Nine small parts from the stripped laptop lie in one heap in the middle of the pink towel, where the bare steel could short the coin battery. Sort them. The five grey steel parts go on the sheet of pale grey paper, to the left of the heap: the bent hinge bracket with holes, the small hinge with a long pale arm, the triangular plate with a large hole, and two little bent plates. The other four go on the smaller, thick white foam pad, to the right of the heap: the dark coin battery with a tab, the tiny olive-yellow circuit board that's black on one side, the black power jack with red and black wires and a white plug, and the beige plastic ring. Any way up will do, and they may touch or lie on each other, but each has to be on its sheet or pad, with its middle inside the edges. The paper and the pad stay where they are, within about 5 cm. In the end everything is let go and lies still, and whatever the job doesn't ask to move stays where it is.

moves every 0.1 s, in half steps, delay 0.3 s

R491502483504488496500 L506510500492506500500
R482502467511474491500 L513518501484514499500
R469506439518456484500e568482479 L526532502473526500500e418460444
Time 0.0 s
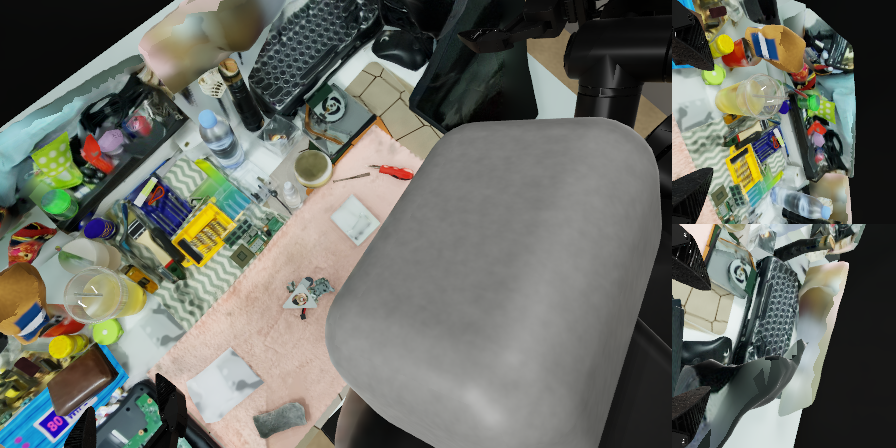C577 R552664381428559536542497591093e595657282 L425662231462556574589502545093e520626139

R461510421520442478500e591472480 L531542501462532500500e388450438
R459516411521436474500 L537550498457536499500
R455514410523434475500 L537544504459538500500
R455512410523434475500e579456515 L536546503459538500500
R456512411523436475500e586446530 L534542507460538502500
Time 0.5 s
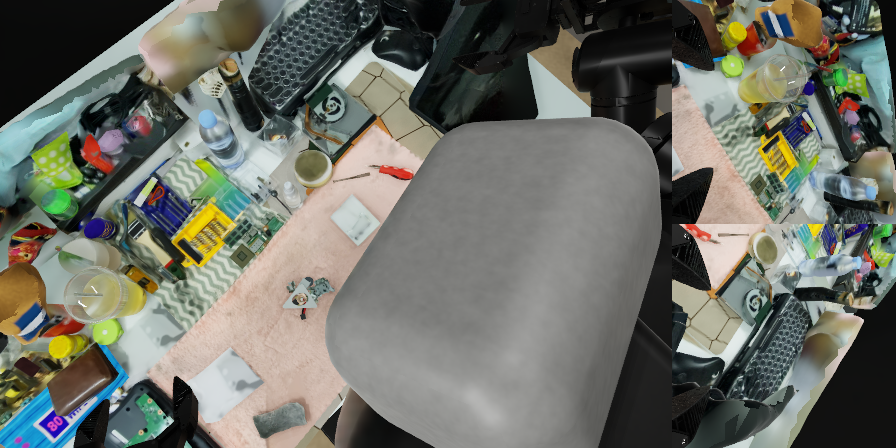C577 R545665369426564519508480598093e606654279 L430670230474571565596509528093e503620131

R459516408524434473500 L533544506460536502500
R456514409523434475500 L536544505460538499500
R456518411524434476500e547444570 L533544506460538499500e332482585
R457520414524434476500e544434589 L529544504460538502500e332466609
R461532413523434475500 L523542502459536503500
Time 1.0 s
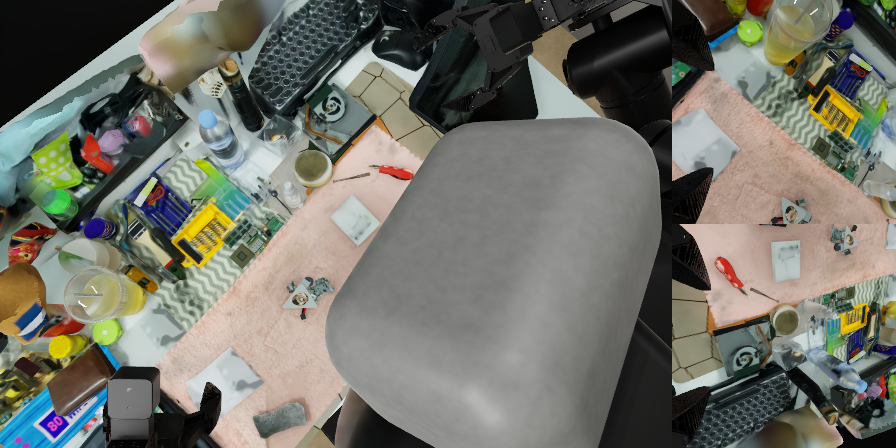C577 R534667347438578495449465578093e622644286 L439682230492591540599512493093e467615133

R457536414524432476500 L518542498456536503500
R455544413524432476500e473448616 L517540491458532502500e384446654
R455550413524432476500e446460616 L510540480455532505500e394438658
R460560417526432475500 L494530471461526507500e412434631
R458564418524432476500 L481522464466520510500e430432604
